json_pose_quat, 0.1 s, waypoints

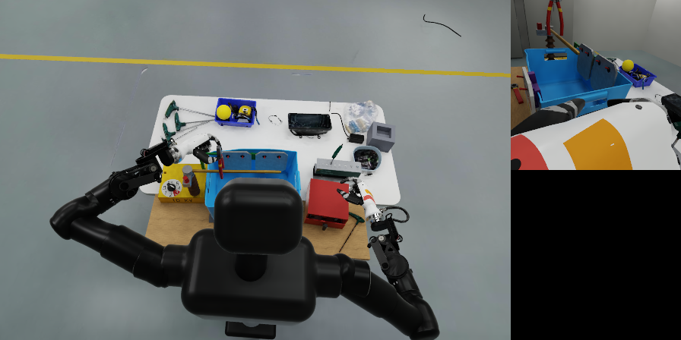R 366 -303 272, 44 90 -9, 90 -43 12, 24, tips -40 128 184, -44 175 203, -47 126 145, -65 132 133, -87 137 128. L 406 132 384, -3 -88 -47, 99 -8 9, 26, tips 36 107 197, 39 169 208, 41 119 149, 61 124 139, 84 127 136. Camera -169 -10 1284, 50 2 -87, 6 -100 2
{"right": {"position": [0.366, -0.303, 0.272], "rotation": [0.323, -0.602, -0.428, -0.592], "gripper": 0.024, "thumb": [-0.040, 0.128, 0.184], "index": [-0.044, 0.175, 0.203], "middle": [-0.047, 0.126, 0.145], "ring": [-0.065, 0.132, 0.133], "little": [-0.087, 0.137, 0.128]}, "left": {"position": [0.406, 0.132, 0.384], "rotation": [0.376, 0.645, 0.564, -0.353], "gripper": 0.026, "thumb": [0.036, 0.107, 0.197], "index": [0.039, 0.169, 0.208], "middle": [0.041, 0.119, 0.149], "ring": [0.061, 0.124, 0.139], "little": [0.084, 0.127, 0.136]}}

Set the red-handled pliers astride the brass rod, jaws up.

{"right": {"position": [0.364, -0.307, 0.271], "rotation": [0.321, -0.604, -0.428, -0.591], "gripper": 0.031, "index": [-0.044, 0.174, 0.203]}, "left": {"position": [0.405, 0.137, 0.378], "rotation": [0.379, 0.643, 0.565, -0.352], "gripper": 0.000, "thumb": [0.036, 0.106, 0.197]}}
